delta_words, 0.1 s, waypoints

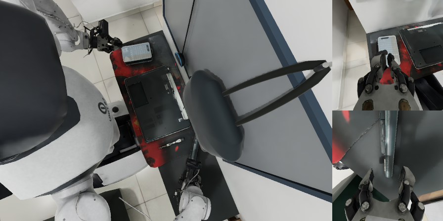R 115 923 -191, 5 98 20, 97 0 -23, 71. L -234 839 474, 90 42 10, 10 0 -99, 0. Camera 967, 0 99 16, 100 0 0

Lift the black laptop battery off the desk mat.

R right 4 down 13 away 14 tipaway 0 open 1 L left 1 tipaway 0
